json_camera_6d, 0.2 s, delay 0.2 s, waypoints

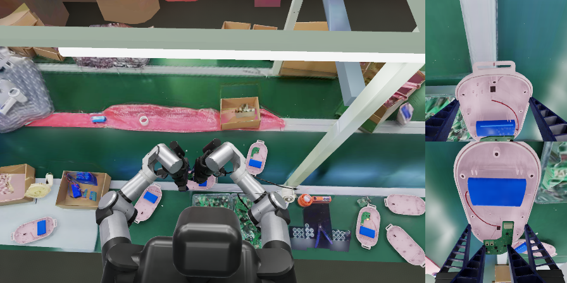R -95 162 1279, -40 38 83, -4 90 -43, 30. L -118 184 1321, 18 43 88, 3 -90 43, 93. Camera 1337, -1 -43 -90
{"right": {"position": [-0.095, 0.162, 1.279], "rotation": [0.916, 0.201, 0.348, -0.036, 0.903, -0.428], "gripper": 0.030}, "left": {"position": [-0.118, 0.184, 1.321], "rotation": [-0.983, 0.047, 0.177, 0.035, -0.901, 0.432], "gripper": 0.093}}

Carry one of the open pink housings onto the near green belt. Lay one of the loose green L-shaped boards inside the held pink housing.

{"right": {"position": [-0.112, 0.174, 1.302], "rotation": [0.916, 0.201, 0.348, -0.035, 0.902, -0.430], "gripper": 0.019}, "left": {"position": [-0.117, 0.184, 1.321], "rotation": [-0.982, 0.041, 0.183, 0.042, -0.903, 0.427], "gripper": 0.082}}
